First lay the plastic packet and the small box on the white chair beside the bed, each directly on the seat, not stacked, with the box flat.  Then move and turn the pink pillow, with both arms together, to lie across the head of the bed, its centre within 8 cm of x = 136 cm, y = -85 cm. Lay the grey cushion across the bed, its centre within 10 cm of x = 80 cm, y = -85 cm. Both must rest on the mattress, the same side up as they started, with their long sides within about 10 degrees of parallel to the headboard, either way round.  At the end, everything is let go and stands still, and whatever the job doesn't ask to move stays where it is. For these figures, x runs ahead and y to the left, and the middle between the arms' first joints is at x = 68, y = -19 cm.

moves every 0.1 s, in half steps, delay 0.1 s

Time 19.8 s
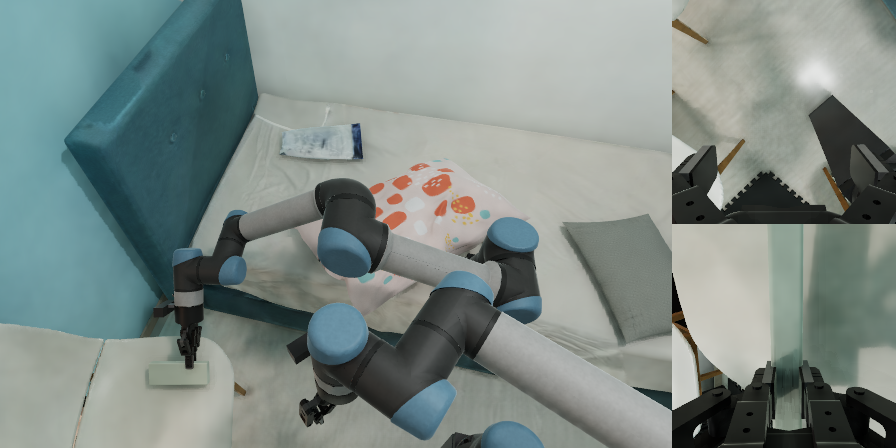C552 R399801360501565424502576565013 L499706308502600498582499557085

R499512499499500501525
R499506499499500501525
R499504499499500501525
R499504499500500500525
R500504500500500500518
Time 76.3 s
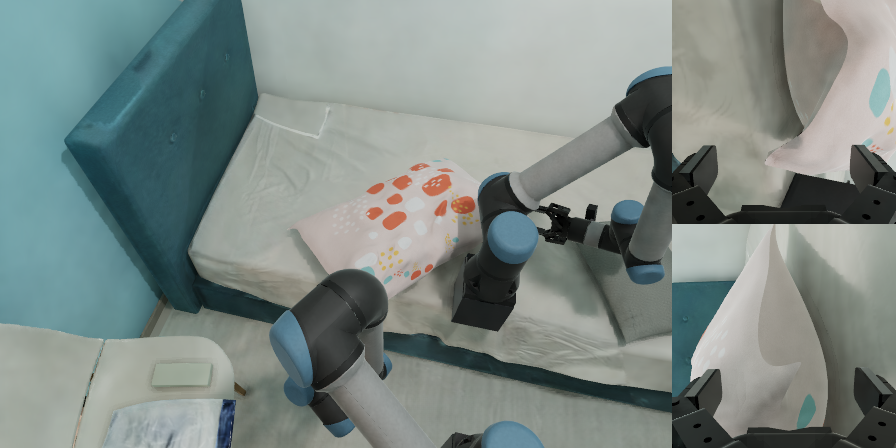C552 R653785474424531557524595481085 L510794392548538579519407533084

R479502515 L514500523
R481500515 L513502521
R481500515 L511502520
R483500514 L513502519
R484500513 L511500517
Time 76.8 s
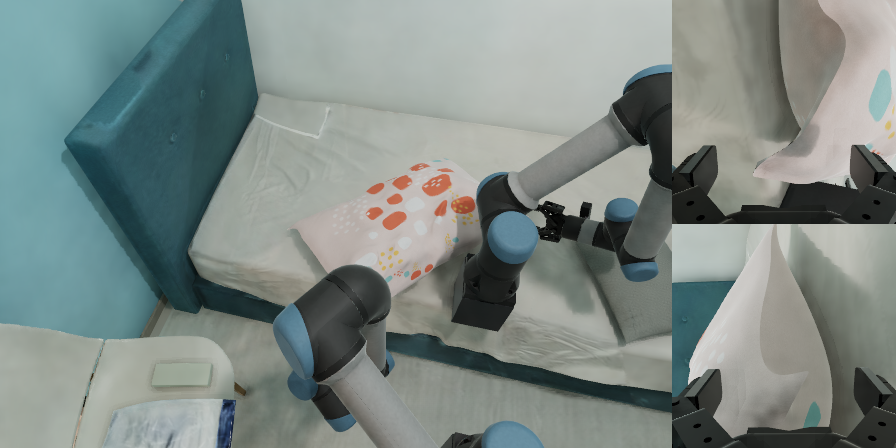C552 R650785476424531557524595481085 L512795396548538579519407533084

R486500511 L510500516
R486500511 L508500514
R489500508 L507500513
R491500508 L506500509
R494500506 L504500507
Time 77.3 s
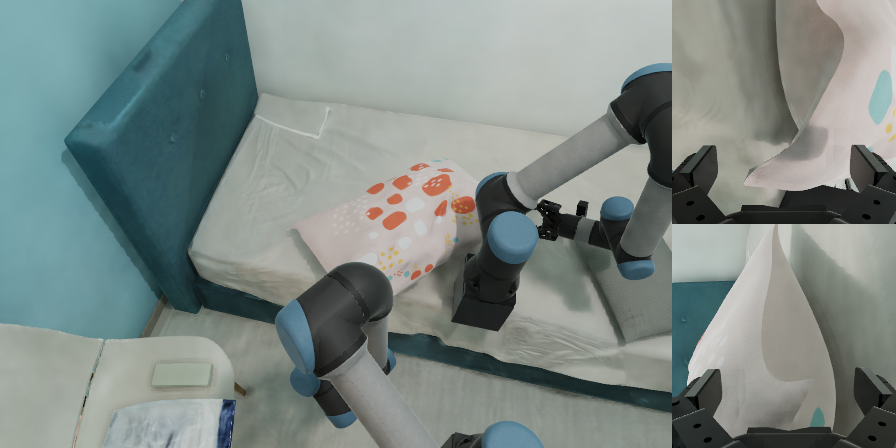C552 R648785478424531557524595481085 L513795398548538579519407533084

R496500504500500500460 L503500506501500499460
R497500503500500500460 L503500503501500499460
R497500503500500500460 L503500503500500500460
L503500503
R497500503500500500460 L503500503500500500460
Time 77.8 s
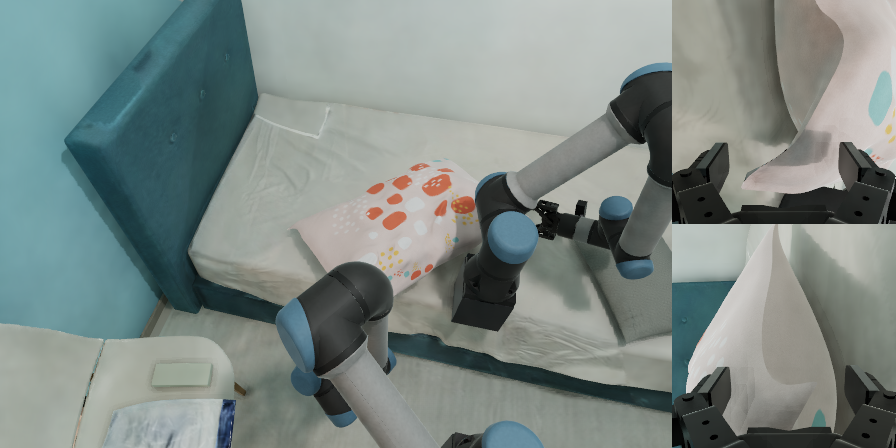C552 R648785478424531557524595481067 L513795398548538580519407532063

R499500501500500500460 L501500501500500500460
R499500501500500500460 L501500501500500500460
R497500500500500500460 L501502501500500500460
R497494500500500500460 L501496501500500500460
R499490499500500500460 L501492501
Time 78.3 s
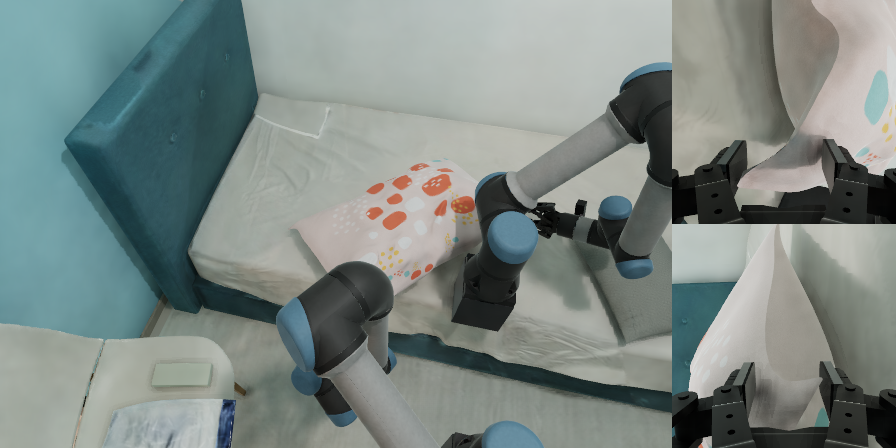C552 R647785479424531558524595481041 L514794399547537580519407532049

R499484499500500500460 L501486501
R499480499 L501480501
R499484499 L501482501
R499488499 L501486501
R499492499 L501490499
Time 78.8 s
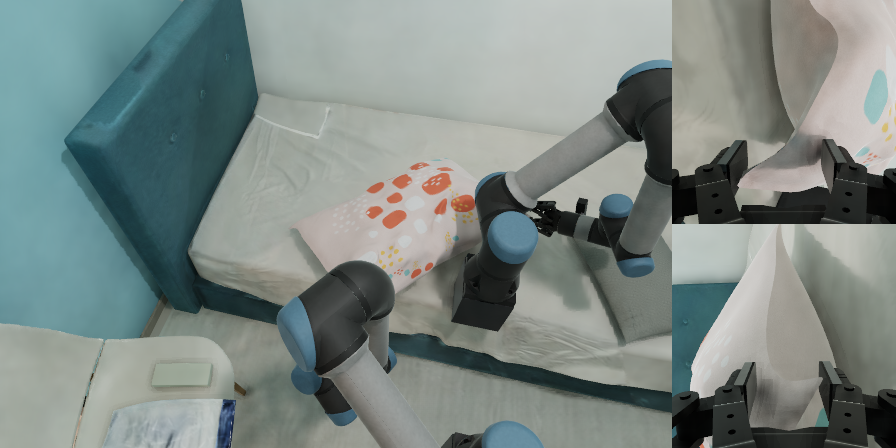C552 R648783479424531558524595481040 L513793399547537580519407532048

R497496497 L501492499
R497498497 L501494499
L500494500
L500496500
L500496500
L500496500
L500496500
L500496500
L500496500
L500496500
L500496500
R490498507500498500490 L499496501
R484498518500496500490 L497496506500498500490
R479500527500494500490 L496496507
R473500532500492500490 L493496510500494500490
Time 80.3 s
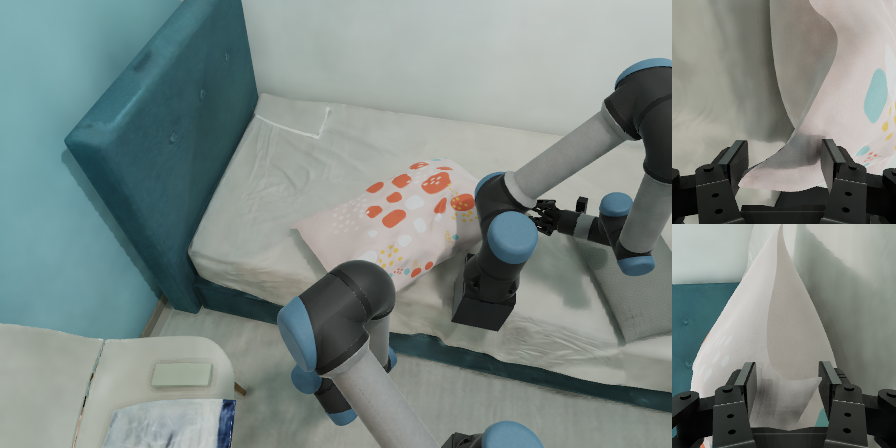C552 R647782480424531557525595481040 L513792399547537580519407532048

R471500536500492500490 L493496510500494500490
R470500538500492500490 L491498511500494500490
R468500539500492500490 L491498511500494500490
R468502539500492500490 L493498513500494500490
R468502539500492500490 L494500511500494500490
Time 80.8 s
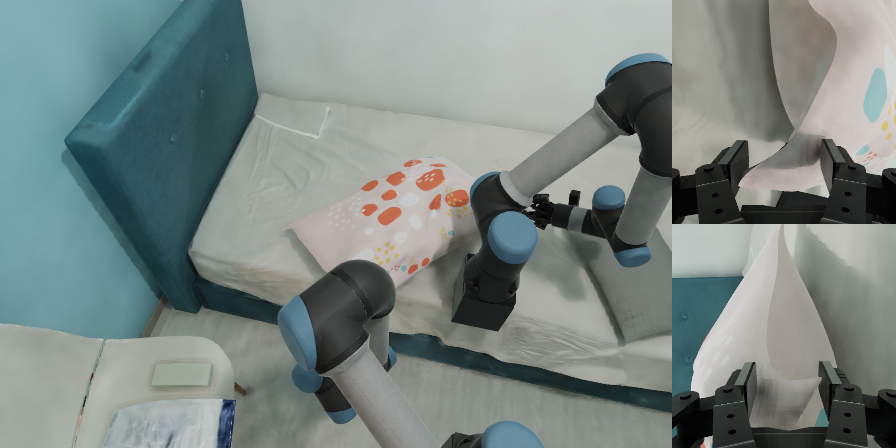C552 R643782486422531555525595482040 L512792400545537581518407533047

R470502538500492500490 L494500511500494500490
R470502538500492500490 L494500511500494500490
R470502538500492500490 L494500511500494500490
R470502538500492500490 L494500511500494500490
R470502538500494500490 L494500511500494500490
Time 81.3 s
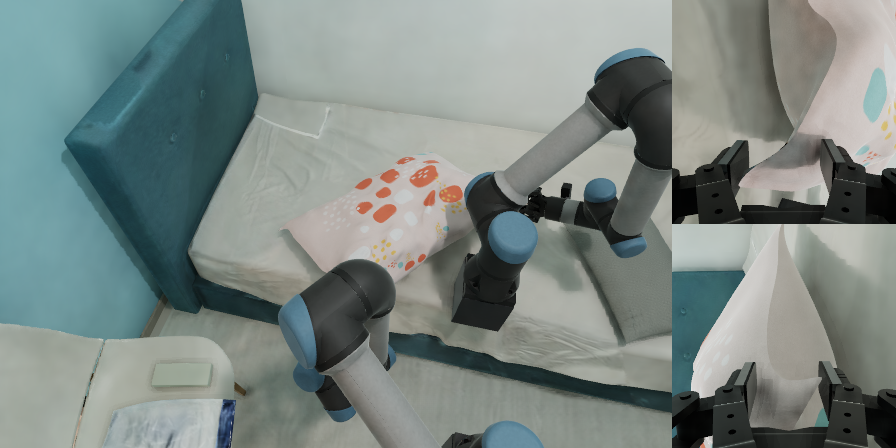C552 R639782492421531552526595483040 L511792402542537583517407533047

R470502538500494500490 L494500511500494500490
R470502538500492500490 L496500513500494500490
R470502538500492500490 L496502513499494499490
R470504538500492500490 L496502513
R470504538500492500490 L496502513499494499490
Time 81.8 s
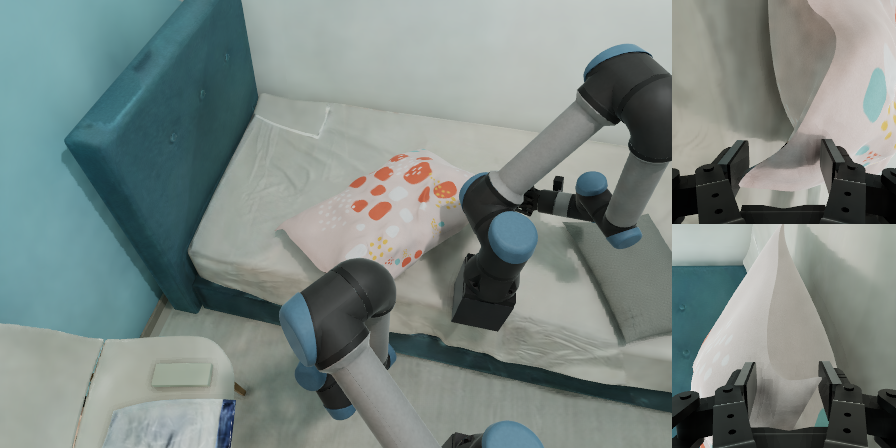C552 R634782498419531549527595484040 L510792404539537584516407534047

R469504536500492500490 L496502513
R469504536500492500490 L496502513500494500490
R469504536500492500490 L496502513500494500490
R469504536499492501490 L496502513500494500490
R467504538499492501490 L494502514500494500490
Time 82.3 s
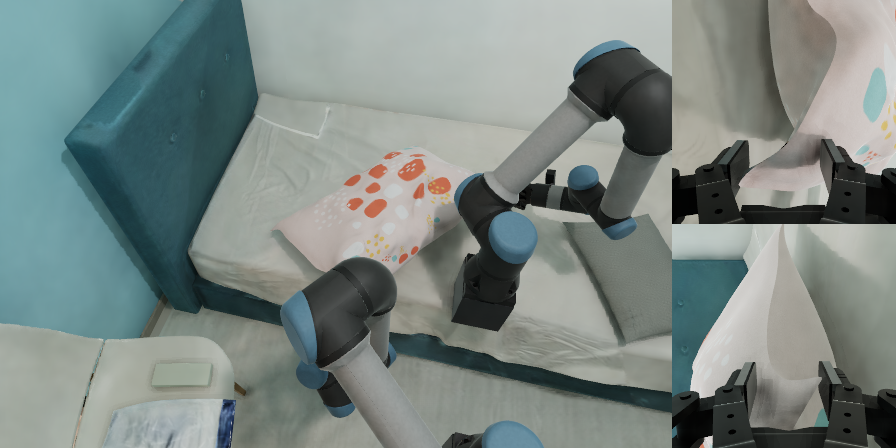C552 R630782504417531547527595485040 L508792406536537586515407534047

R467504538499492501490 L494502514499494499490
R469502536500492500490 L496502513499494499490
R469502536500494500490 L496502513499494499490
R469502536500494500490 L496502513499494499490
R467504535500494500490 L496502513
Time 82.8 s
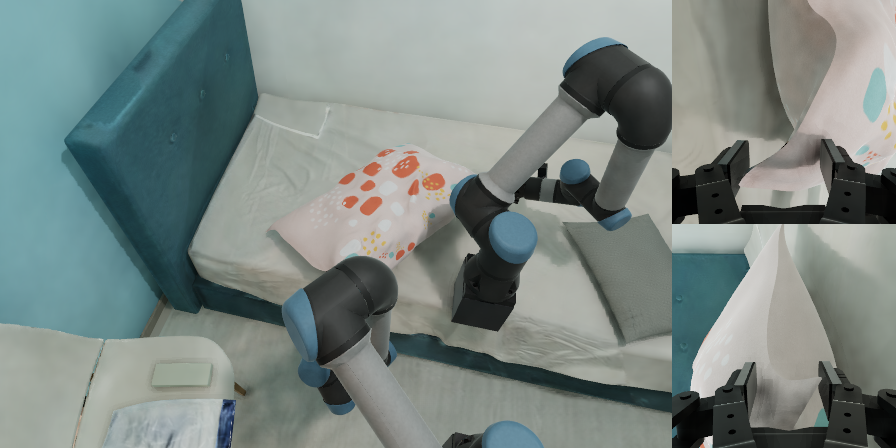C552 R626782509416531544528595486040 L507792407533537587514407535047

R466504536499492501490 L496502513500494500490
R466504536499492501490 L494502514
R467504538499492501490 L494502514500494500490
R467504538499492501490 L496502516499494499490
R469504536500492500490 L497502514499494499490
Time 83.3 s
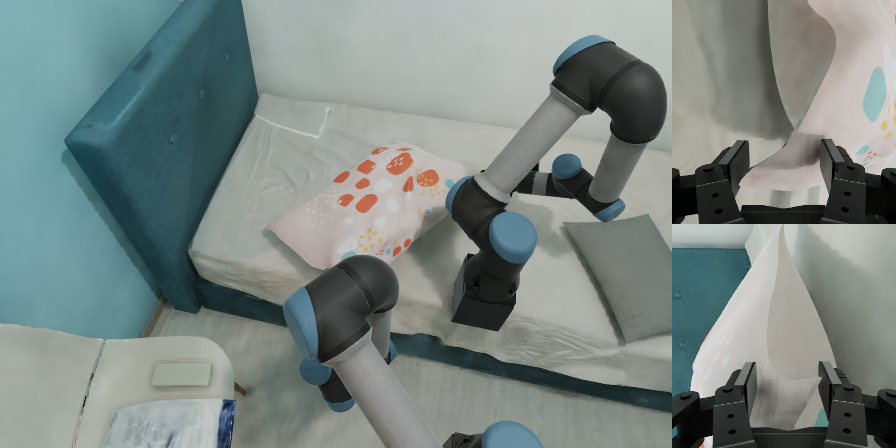C552 R621782515415531541528595486040 L506792409530537588512407535046

R467504535500492500490 L497502514499494499490
R467504535500492500490 L497502514499494499490
R467504535500492500490 L497502514499494499490
R467504535499492501490 L496502516
R466504536499492501490 L496502516500494500490
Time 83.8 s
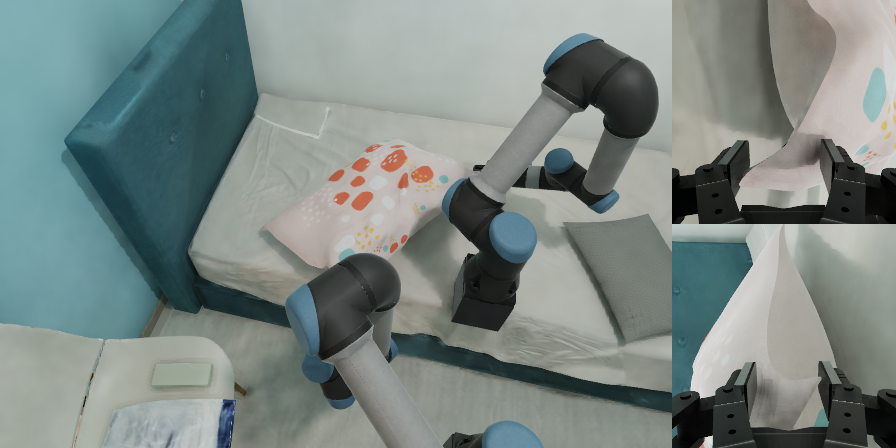C552 R616782522413531538529595488040 L505792412527537589511407536046

R466504536499492501490 L496502516
R466504536499492501490 L496504516500494500490
R467504535500494500490 L497502514
R466504534500494500490 L497502514499494499490
R466504534500494500490 L497502514499494499490
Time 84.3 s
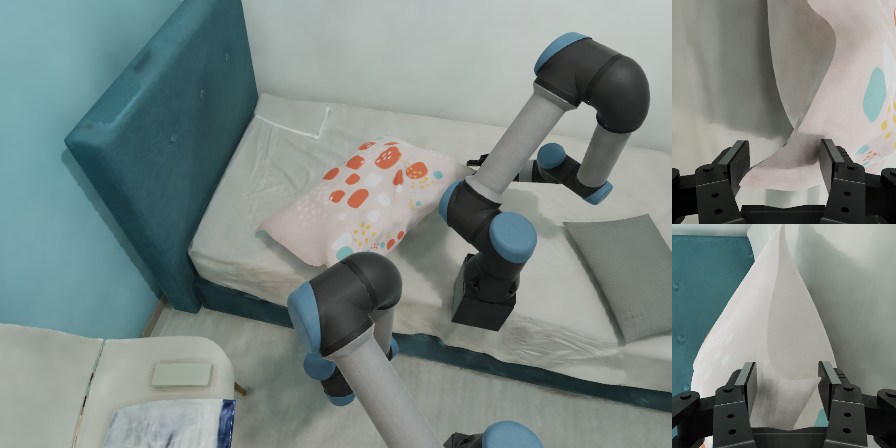C552 R612782527412531535529595489040 L504792414524537590510407536046

R466504534499492501490 L496502516499494499490
R466506534499492501490 L496502516499494499490
R464506535499492501490 L496504516
R464506535499492501490 L496504516499494499490
R464506535500492500490 L496504516
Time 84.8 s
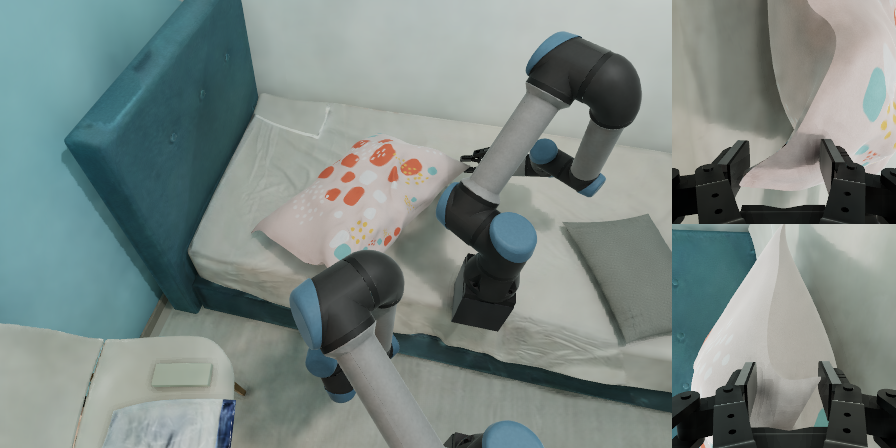C552 R607782533411531533529595490040 L503791416522537590509407536046

R466504534500492500490 L498504516500494500490
R466504534500492500490 L498504516500494500490
R466504534499494501490 L497504517500494500490
R466506534499494501490 L497502517499494499490
R464506535497494500490 L497502517
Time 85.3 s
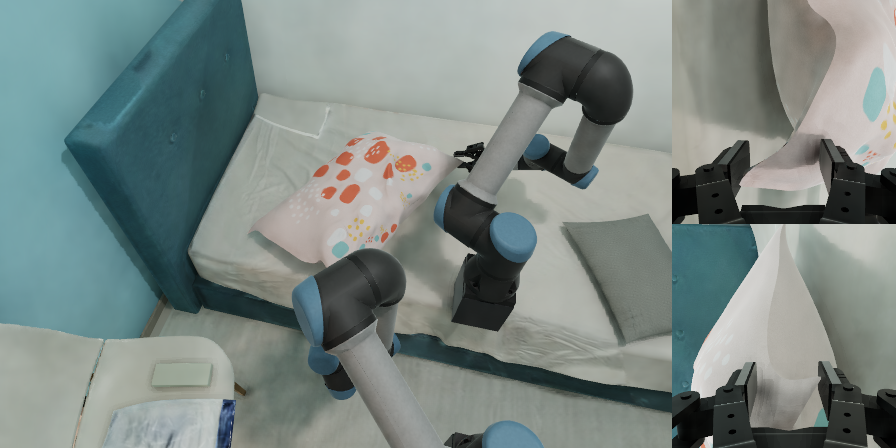C552 R603782538410531530529595491040 L502792418519537591508407536046

R464506535497492500490 L497502517497494500490
R464506535499492499490 L497502517
R464506535500492500490 L497502517497494500490
R466506534500492500490 L497500517
R466506534499492501490 L496500518500494500490
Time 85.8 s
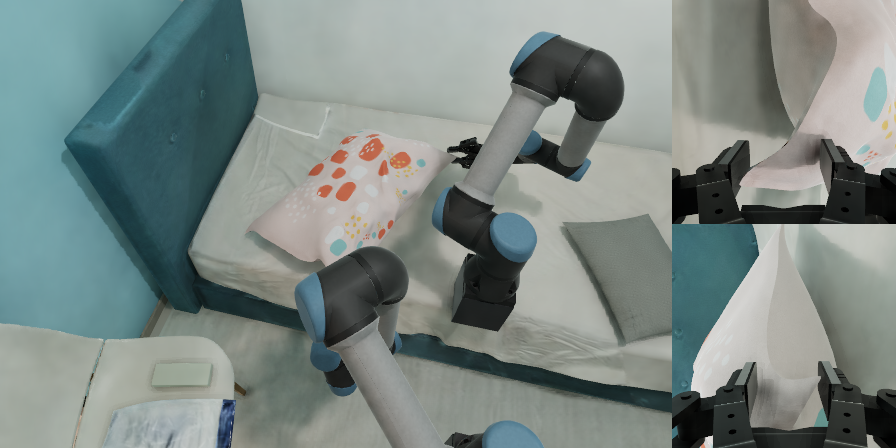C552 R598782543409531527530595491039 L502792420516537591507407537046

R466506534499492501490 L496500518
R464506532499492501490 L496500518500494500490
R463506534500494500490 L496500518
R463506534500494500490 L496500518499494499490
R463506534500494500490 L497500520499494499490
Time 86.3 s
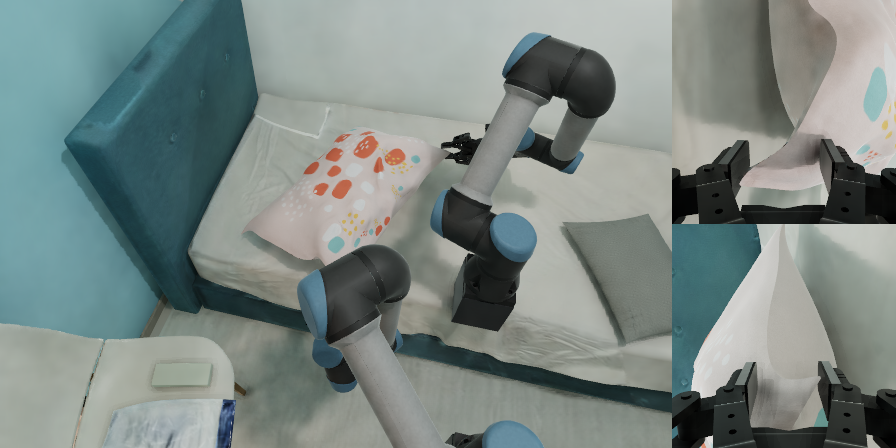C552 R593782549408531524530595493039 L501792423513537592506407537046

R464506535499492499490 L497500520499494499490
R466506534497492500490 L497500520
R464506532497492500490 L497500520500494500490
R464506532499492501490 L496500518
R464506532499492501490 L496502518500494500490
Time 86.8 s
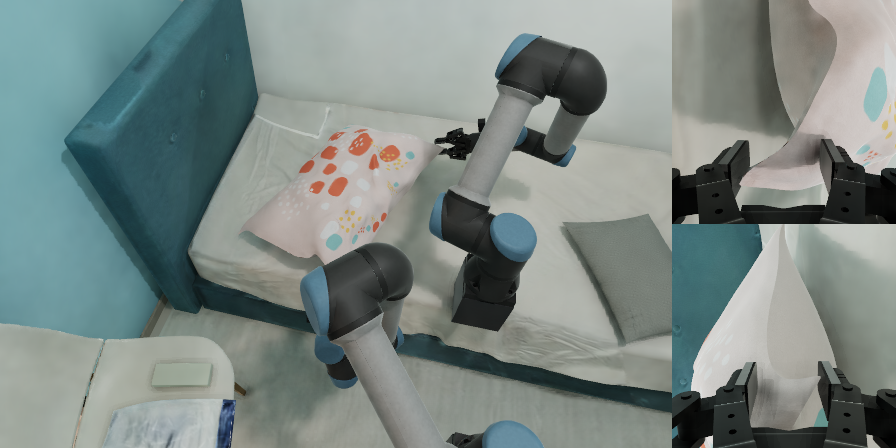C552 R588782555407531521530595493039 L500792426510537592504407537046

R463506534500494500490 L496502518
R463506534500494500490 L497502520500494500490
R463506534500494500490 L497502520
R463506534500492500490 L497502520499494499490
R464506532499492499490 L497500520
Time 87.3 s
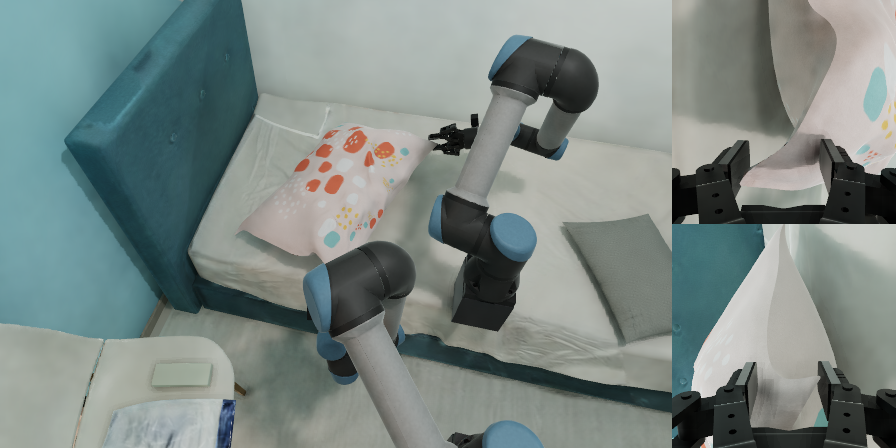C552 R583782560407531518530595494039 L499792428507537593503407537046

R464506532497492500490 L497500520499494499490
R463508531497492500490 L497500520
R463508531499494501490 L497500520500494500490
R461508532499494501490 L497500520
R461508532500494500490 L497502520500494500490
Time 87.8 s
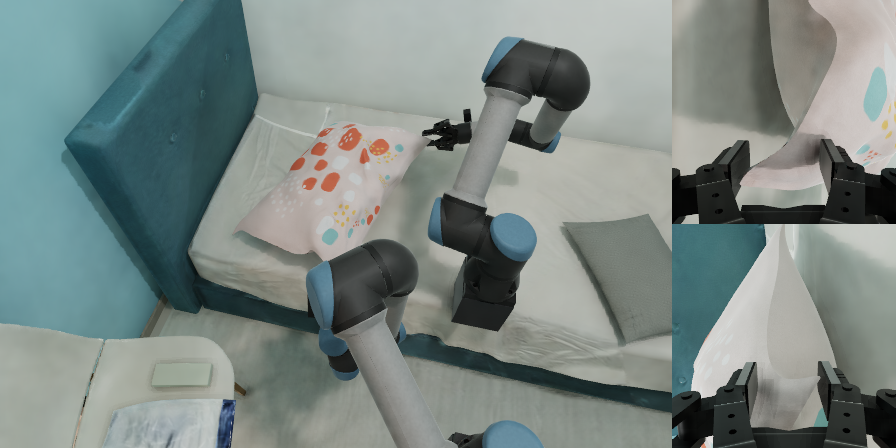C552 R578782566406531515531595495039 L498792431504537593502407537046

R461508532500492500490 L497502520
R461508532499492499490 L496502521499494499490
R463508531499492499490 L497502520
R463506531499492499490 L498502521499494499490
R463508531497494500490 L497502523
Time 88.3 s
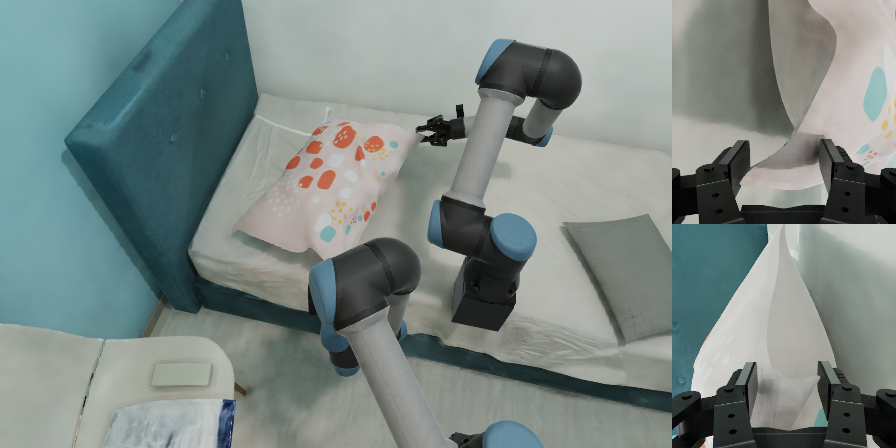C552 R573782571406531512531595497039 L497792434501537593500407537046

R463508531499494501490 L497502523500494500490
R461508532499494501490 L497502523
R461508532499492501490 L496502521500494500490
R461508532500492500490 L496502521
R461508532499492499490 L496502521499494499490
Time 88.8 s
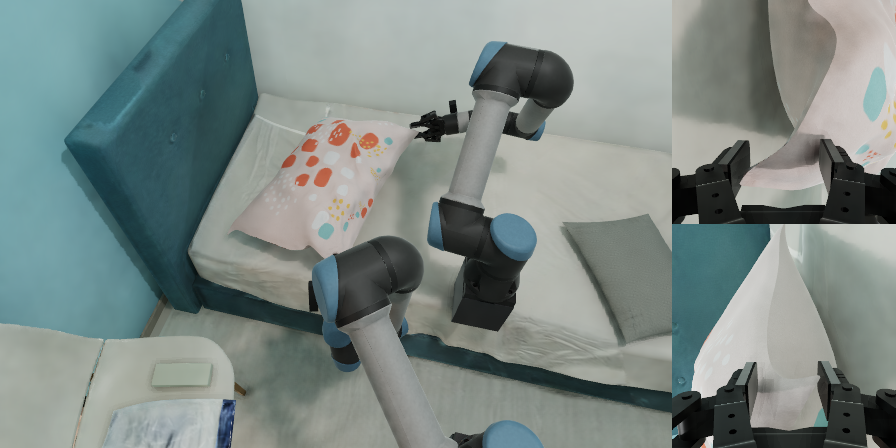C552 R568782575405531510531595497039 L496792436498537593499407537046

R463508531499492499490 L497502520
R463508531499494499490 L498502521499494499490
R462508529497494500490 L497502523
R462508529499494501490 L497502523497494500490
R460508531499494501490 L497502523
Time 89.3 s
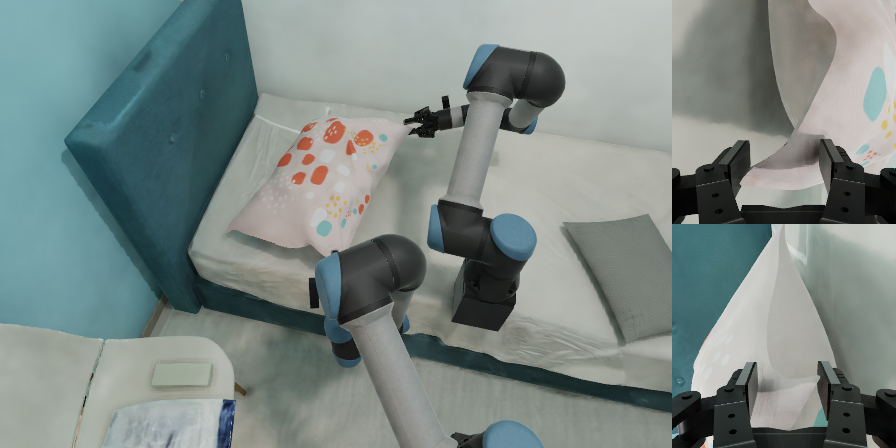C552 R562782581405531506531595498039 L495792439495537593498407537046

R460508531499492501490 L497502523497494500490
R460508531499492499490 L497502523
R460508531499492499490 L497500523500494500490
R462508529499494499490 L497500523
R462508529499494499490 L497500523500494500490
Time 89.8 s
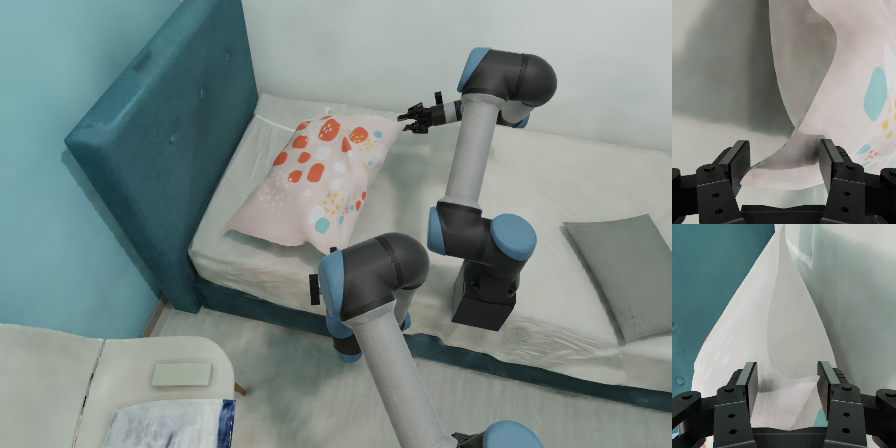C552 R557781586405531503531595499039 L494792442492537592497407537046

R462508529499494501490 L497502523
R462510529499492501490 L497502523499494499490
R460510531499492501490 L496502524
R460510531500492500490 L496502524499494499490
R460510531499492499490 L496502524
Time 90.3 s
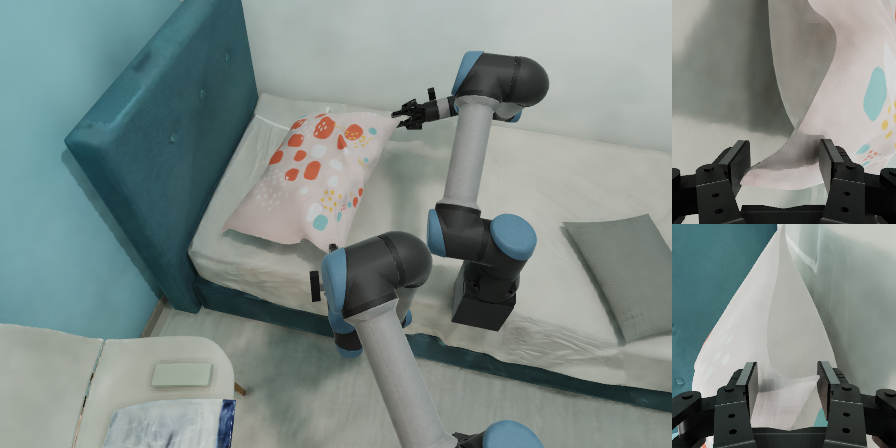C552 R552782591405531500531595500038 L493792446489537592496407537046

R459508529499494499490 L496502524499494499490
R460508528499494499490 L497502523
R460510528499494499490 L497502523500494500490
R460510528500492500490 L497504523
R460510528499492501490 L497504523500494500490
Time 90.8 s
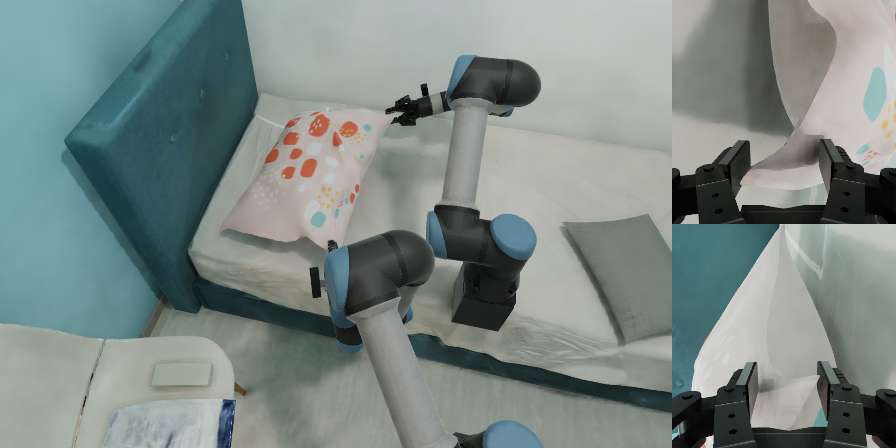C552 R547781596405531498531595501038 L493792448487537592495407537045

R459510529499492501490 L497504525
R459510529499492501490 L497502525499494499490
R459510529499494499490 L497502525
R459510529499494499490 L497502525497494500490
R460510528499494499490 L496502524
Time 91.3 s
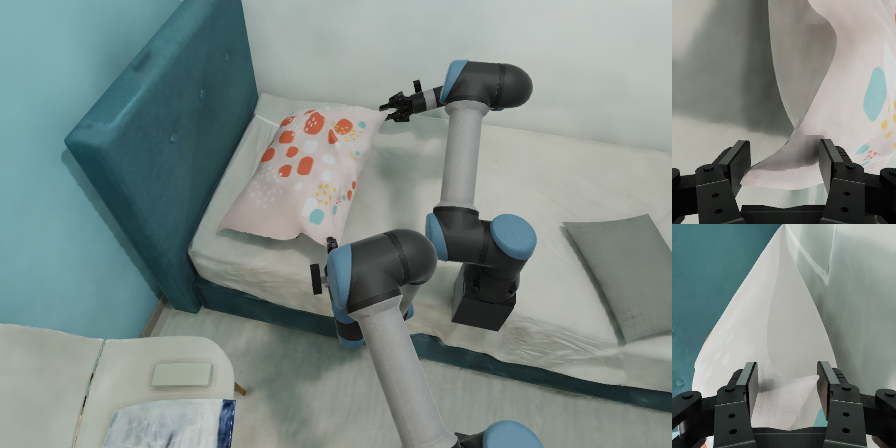C552 R541781601405531494531595502038 L492792452484537591493407536045

R460510528499494499490 L496502524497494500490
R460510528500492500490 L496502524
R462510526500492500490 L497502523499496499490
R463514525500492500490 L497508523500496500490
R463520525500494500490 L497514523500496500490
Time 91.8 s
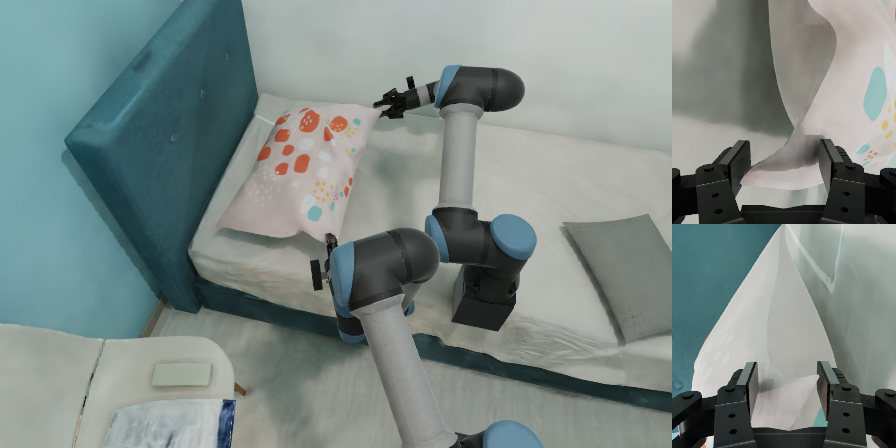C552 R535782606405531491531595503038 L491792455481537591492407536045

R469520519 L498516518
R477520511 L500514514
R486518506 L500510508
R490516501497498500540 L503508506499500499540
R493516499497498500540 L503508503499500499540
